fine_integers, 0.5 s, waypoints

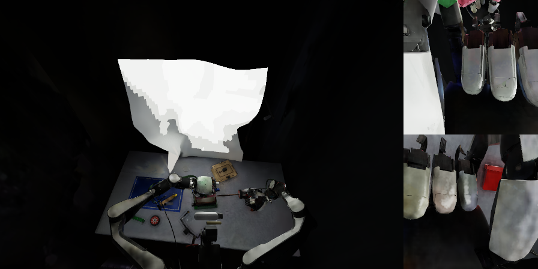R 398 -268 71, 74 53 -42, 49 0 87, 17, tips 44 94 68, 46 50 74, 26 76 6, 41 75 -7, 54 72 -21. L 362 -19 173, -54 -17 -82, 7 -98 16, 11, tips 46 -89 65, 44 -51 67, 25 -71 7, 30 -78 -18, 50 -69 -22. Camera -42 23 1209, 64 -3 -77, -3 -100 1
39762,-26755,7092,13909,19420,14417,1743,4372,9407,6799,4642,4978,7373,2599,7568,647,4070,7456,-750,5434,7222,-2127,36160,-1854,17257,28441,389,-8437,1097,4550,-8915,6546,4432,-5118,6706,2538,-7109,665,2993,-7776,-1760,5037,-6894,-2172

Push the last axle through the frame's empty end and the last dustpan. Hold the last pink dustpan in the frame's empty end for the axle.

39788,-26723,7128,13834,19510,14412,0,4377,9410,6796,4642,4981,7372,2599,7568,647,4070,7456,-750,5434,7222,-2126,36123,-1505,15121,28478,380,-8403,0,4551,-8920,6546,4433,-5113,6708,2537,-7109,663,2999,-7779,-1755,5041,-6895,-2168
